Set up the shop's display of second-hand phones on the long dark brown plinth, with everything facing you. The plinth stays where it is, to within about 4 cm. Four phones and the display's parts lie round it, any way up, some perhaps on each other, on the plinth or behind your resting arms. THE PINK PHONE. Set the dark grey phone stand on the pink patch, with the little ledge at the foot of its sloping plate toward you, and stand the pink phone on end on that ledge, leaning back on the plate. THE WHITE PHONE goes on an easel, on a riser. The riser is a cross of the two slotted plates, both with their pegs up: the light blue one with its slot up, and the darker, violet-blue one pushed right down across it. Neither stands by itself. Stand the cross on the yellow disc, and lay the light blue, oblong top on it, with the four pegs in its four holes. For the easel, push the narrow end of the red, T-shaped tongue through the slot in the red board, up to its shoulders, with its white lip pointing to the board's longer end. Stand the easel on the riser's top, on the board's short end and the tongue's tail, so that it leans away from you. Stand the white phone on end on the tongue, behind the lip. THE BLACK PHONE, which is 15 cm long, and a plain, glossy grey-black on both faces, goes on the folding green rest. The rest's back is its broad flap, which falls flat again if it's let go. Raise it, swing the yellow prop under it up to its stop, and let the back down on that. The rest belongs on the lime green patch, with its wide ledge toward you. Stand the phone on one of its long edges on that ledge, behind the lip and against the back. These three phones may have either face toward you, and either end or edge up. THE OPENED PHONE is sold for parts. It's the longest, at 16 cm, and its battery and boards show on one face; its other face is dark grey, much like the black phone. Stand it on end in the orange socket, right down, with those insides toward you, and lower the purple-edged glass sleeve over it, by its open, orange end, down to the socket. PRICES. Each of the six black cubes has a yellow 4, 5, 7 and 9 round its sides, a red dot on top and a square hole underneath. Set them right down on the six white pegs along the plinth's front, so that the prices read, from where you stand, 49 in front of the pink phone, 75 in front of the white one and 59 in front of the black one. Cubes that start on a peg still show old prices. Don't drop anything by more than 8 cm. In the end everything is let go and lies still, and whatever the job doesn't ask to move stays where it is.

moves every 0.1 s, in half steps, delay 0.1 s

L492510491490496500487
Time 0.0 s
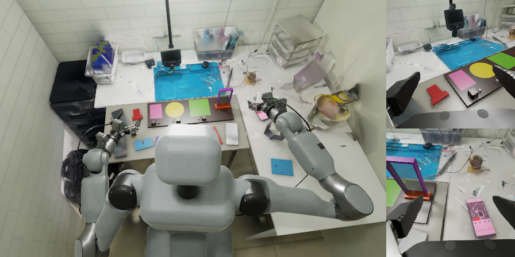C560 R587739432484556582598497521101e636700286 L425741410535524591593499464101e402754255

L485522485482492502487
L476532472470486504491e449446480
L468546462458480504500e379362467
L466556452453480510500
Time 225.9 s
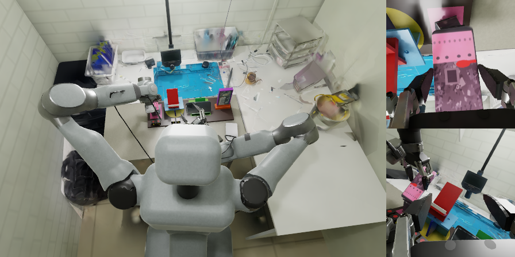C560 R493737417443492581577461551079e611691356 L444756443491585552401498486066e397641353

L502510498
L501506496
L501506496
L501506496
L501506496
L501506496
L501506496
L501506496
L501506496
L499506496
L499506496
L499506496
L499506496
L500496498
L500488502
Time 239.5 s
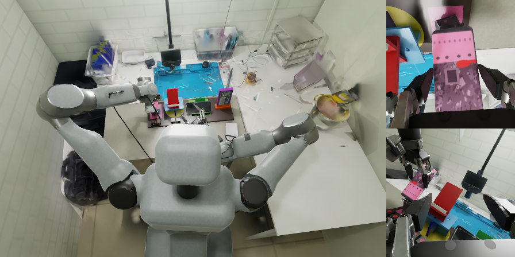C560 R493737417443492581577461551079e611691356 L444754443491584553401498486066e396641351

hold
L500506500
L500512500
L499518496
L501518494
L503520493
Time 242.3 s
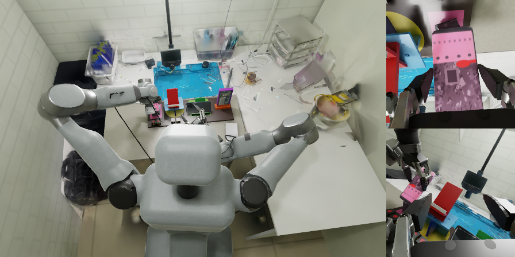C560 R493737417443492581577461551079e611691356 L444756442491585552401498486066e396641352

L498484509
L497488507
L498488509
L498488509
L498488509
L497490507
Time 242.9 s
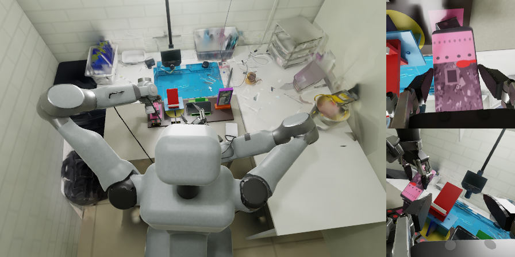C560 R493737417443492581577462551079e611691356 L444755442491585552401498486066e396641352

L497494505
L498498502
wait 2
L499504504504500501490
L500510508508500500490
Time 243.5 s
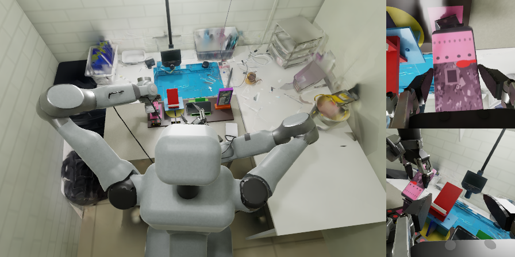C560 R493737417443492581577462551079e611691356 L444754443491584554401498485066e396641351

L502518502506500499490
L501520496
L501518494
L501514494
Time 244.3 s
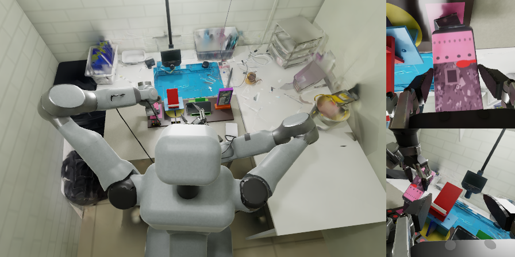C560 R493737417443492581577462551079e611691356 L444757444491582557401499485066e396642353

L502502498
L502502498
hold
L502502500500500500517
L502502500500500500517
L500502498500500500515
L500502498500500500505
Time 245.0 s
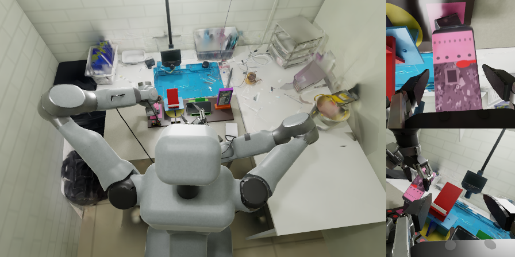C560 R493737417443492581577462551079e611691356 L444757444491582557401499485080e396642353

hold
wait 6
R525508501492506500508 L502484487
R547514501483512497508 L503468477
R579526496471520496506 L499446465500506500500
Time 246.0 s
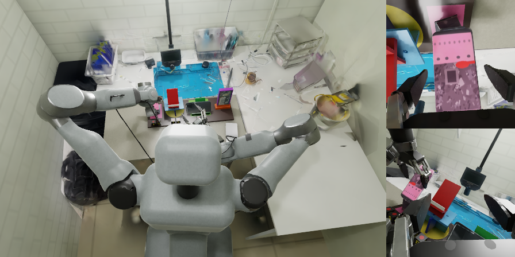C560 R496738418445496584579463550083e613690353 L444755442491582557401499485082e394642350

R598534490460526496500 L491434457500510498500
R601538484456528497500 L456446466498526492500
R592536479455528499500 L426464476497542486500
R585536479453530501500 L423482481497530486500
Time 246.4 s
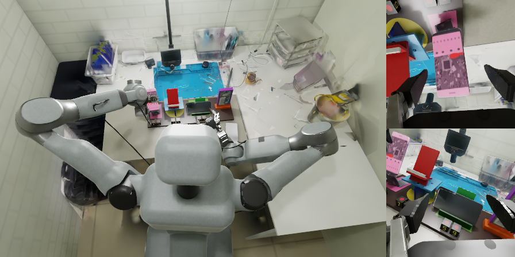C560 R517748416463524590587475543086e623684340 L439745435503583556400503502082e383642336

R577532478453528501500 L443482491500518490500
R572528481453526501500 L475486497501510494500
R571524486455528501500 L489492504
R567526486458528503500 L498496502e516470499
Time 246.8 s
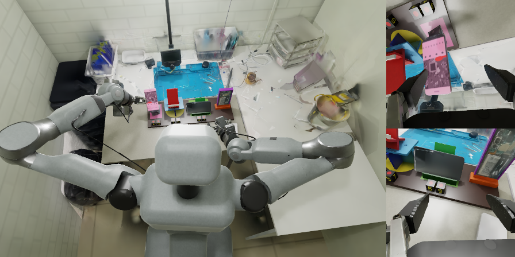C560 R534759410482558579595490529086e629679327 L430743432516583554402509515082e370653322

R567528488458528503500 L498496500e520464500
R569530490455528501500 L494496501
R567530490453528501500
R564530491455528501500
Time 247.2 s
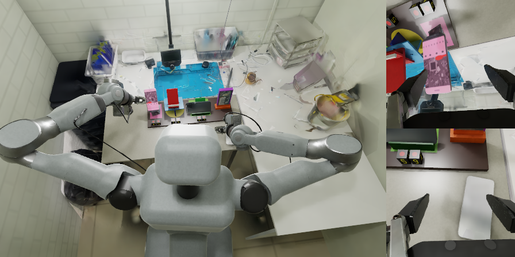C560 R547768404495583555599499511086e630676324 L430743432516582554402509515082e372649322

R562532494457526501500 Le519470502
R550524496467520501500 Le523464501
R539516500477516499500 L496498501
R519508502490508500500
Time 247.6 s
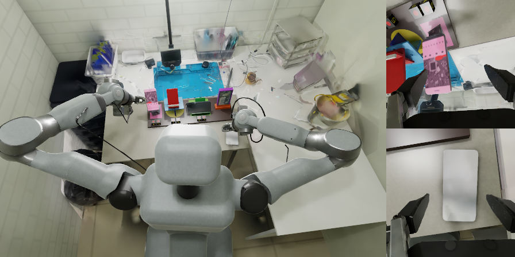C560 R558775401501596529600500495086e628673326 L430743432516583554402509515082e374646322

R509502506
hold
hold
hold
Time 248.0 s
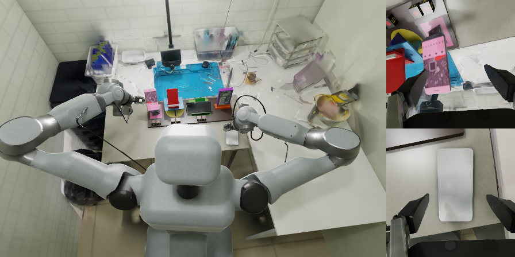C560 R559775401502596527600500493086e627673327 L430743432516583554402509515082e374645322

hold
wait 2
R499520504
R498536509
R499538506498498498500
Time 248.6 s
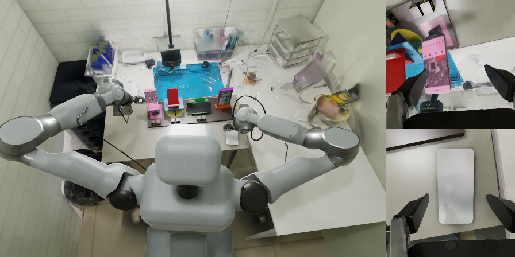C560 R559777402501596527600500493086e627673328 L430743432516583554402509515082e374645322

R501530506
R501524506
R501520504
R499516504
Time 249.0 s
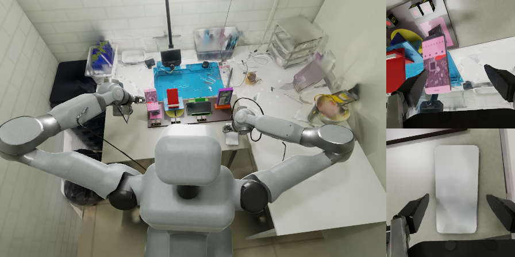C560 R559783403502597526600500494086e626674332 L430743432516583554402509515082e374645322

R499516504
R501516504
R501516504
R501512504
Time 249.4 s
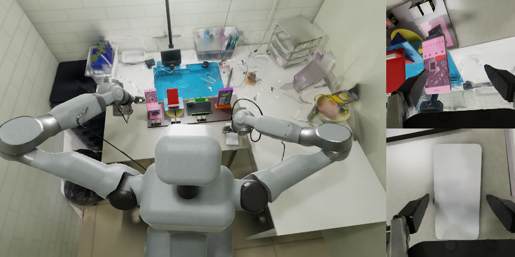C560 R559786404502597526600500494086e625675333 L430743432516583554402509515082e374645322

R500506502
hold
hold
hold
R498500500500500500460
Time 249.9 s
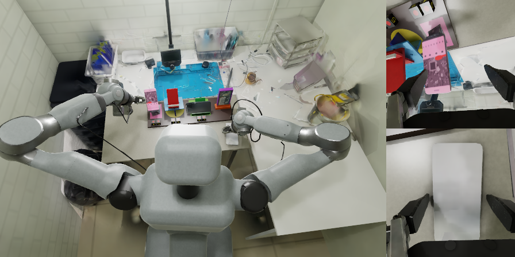C560 R559787404502597526600500494086e625675334 L430743432516583554402509515082e374645322

R498500500500500500460
R500500500500500500460
R500500500500500500460
R500500500500500500460
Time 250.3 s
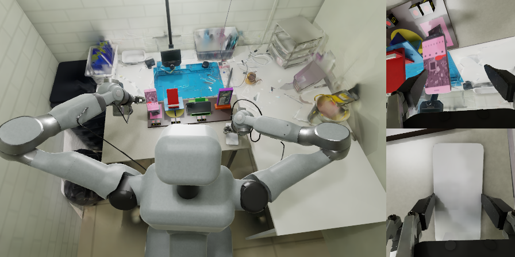C560 R559787404502597526600500494069e625675334 L430743432516583554402509515082e374645322

R500500500500500500460
R500478500
R500456500
R469430517513500503490
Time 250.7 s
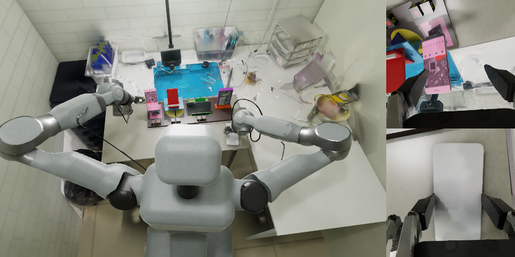C560 R560786404502597525600499494069e625675334 L430743432516583554402509515082e374645322

R438418527522498506490
R406424531530496506490
R388432541538496507490
R379442539538494507490
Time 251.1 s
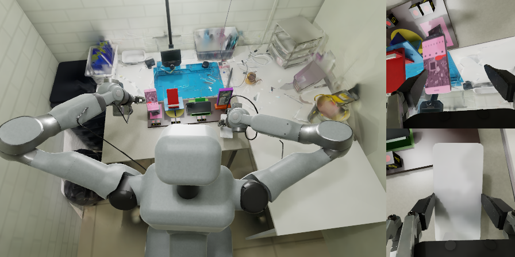C560 R547771410499591542600504493069e622671336 L430743432516583554402509515082e374645322

R383446538536494505490
R384446542538494505490
R383446546538494505490
R387450546535494503490
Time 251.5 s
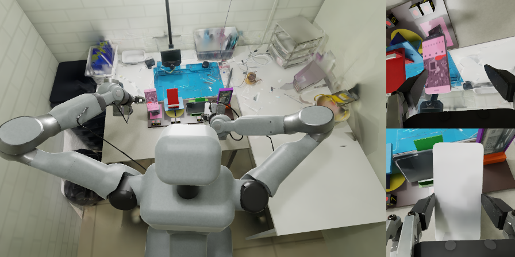C560 R523759420495575566600509497069e610668352 L430743432516583554402509515082e374645322

R388448553537496501490
R391448557536496499490
R390450561536496499490
R395450566536496497490e376494554
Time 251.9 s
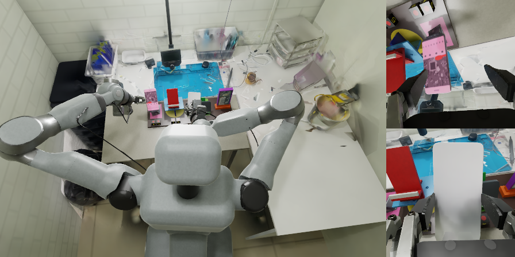C560 R501749431493555583600509503069e588667368 L430743432516583554402509515082e374645322

R397452568536496495490e380502543
R407454574535496493490
R414458577535496493490
R448488554523498493490e451552522
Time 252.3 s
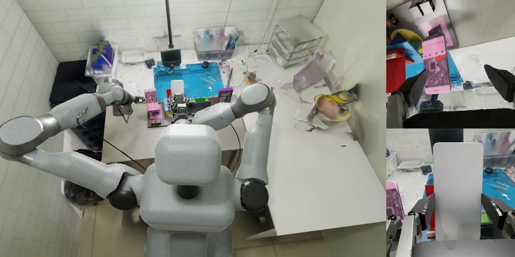C560 R479739445490532594600504509069e565669377 L430743432516583554402509515082e374645322

R473520526513500495490e486572519
R493526507
R496508501
R501494504
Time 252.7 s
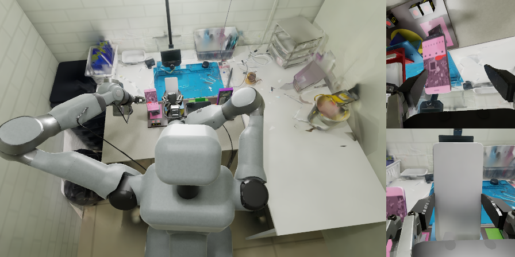C560 R473741450491524597600500510069e559677380 L430743432516583554402509515082e374645322

R500494502
R500494502
R500494502
R500496502
R498496502
R498496500
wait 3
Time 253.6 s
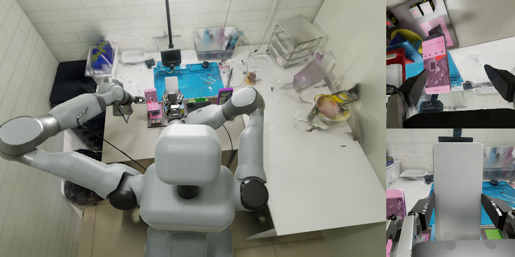C560 R474740450491523597600500509069e559678380 L430743432516583554402509515082e374645322

hold
R500508498
R501514494
R501520494e515544505
R501518496e523552503
R505522495
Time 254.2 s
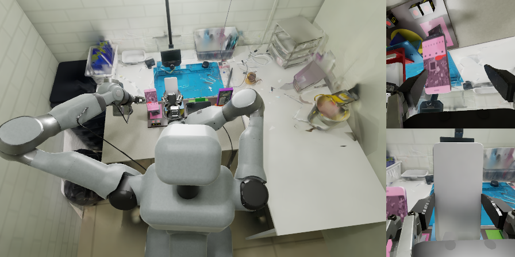C560 R473741450490522597599499510069e560681380 L430743432516583554402509515082e374645322

R501518496
R501518496e513538502
R502516498e516544501
R504516499
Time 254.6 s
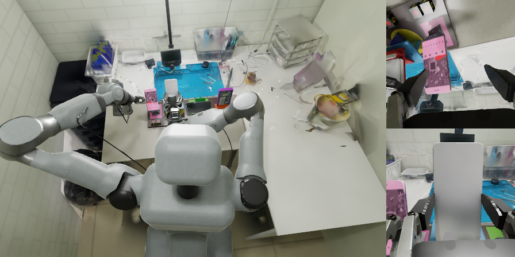C560 R473744449490523597599500510069e562687381 L430743432516583554402509515082e374645322

R502506500
R502504500
R502504500
R502504500
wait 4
R500502500500500498519
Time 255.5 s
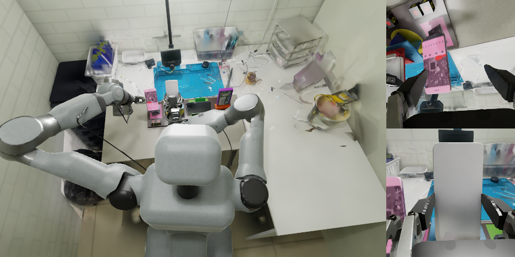C560 R474745449491523597600500510069e563690381 L430743432516583554402509515082e374645322

R500502500500500498519
R500500500500500500517
R500500498500500500506
hold
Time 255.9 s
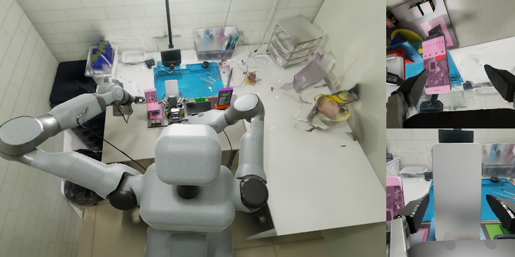C560 R474745449491523597600500510086e563690380 L430743432516583554402509515082e374645322

hold
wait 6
R502496481492500500500
R504492460485500499500
R504474448477500497500
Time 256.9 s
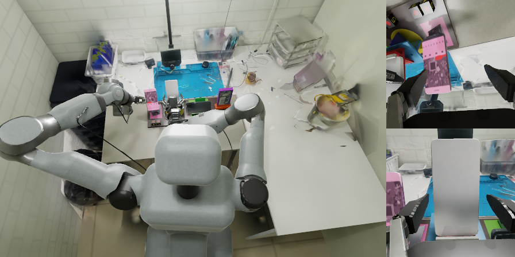C560 R474746446491527596600499509087e564688380 L430743432516583554402509515082e374645322

R506470442469498496500
R528438449461498500500
R552424455451500502500
R557412452458500506500e590408449
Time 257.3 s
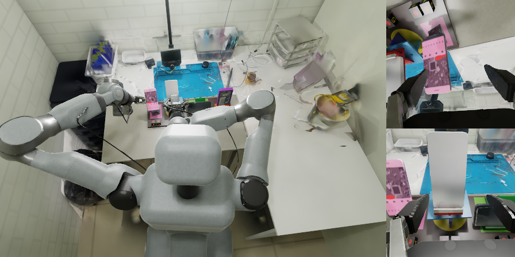C560 R480741434494555584600498509087e574680377 L430743432516583554402509515082e374645322

R557420439465500509500e584408442
R547438450479500506500
R532456465487498507500
R514482479492498502500e524476479
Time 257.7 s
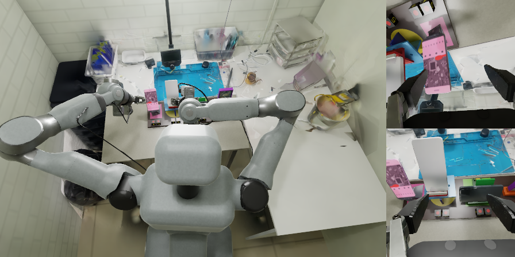C560 R491728423491573568600505508087e589667368 L430743432516583554402509515082e374645322

R504488497e504478489
hold
hold
hold
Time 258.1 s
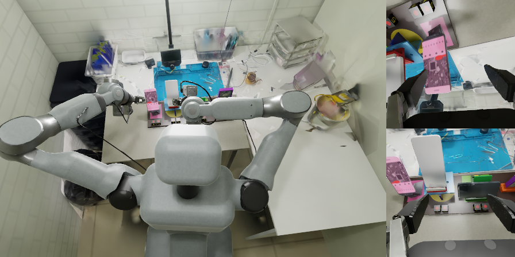C560 R492727421490574567600505508087e591664365 L430743432516583554402509515082e374645322

hold
hold
hold
hold
